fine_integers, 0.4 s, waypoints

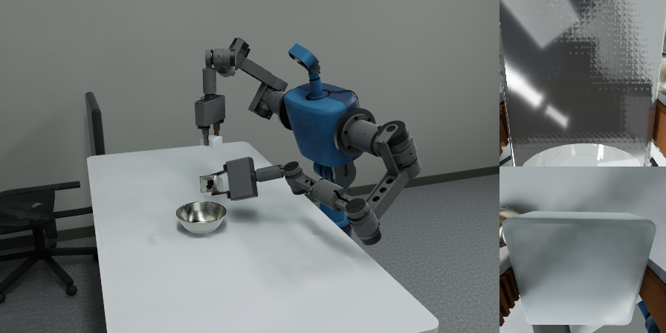R 444 -154 260, 0 0 -100, -84 -54 0, 59. L 480 -59 126, 66 -69 -31, 13 51 -85, 60. Base. Head -14 45. Camera 1197 1521 826, -45 -83 -34, -88 48 0
44434,-15365,26048,-27587,15000,82,5917,47988,-5944,12554,-3190,20888,-12496,5990,0,0,0,-2431,7858

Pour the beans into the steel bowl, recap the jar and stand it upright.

44434,-15361,26047,-27603,14976,73,1764,48083,-6021,12562,-3906,20853,-12977,1825,-4,4,2,-2416,7848
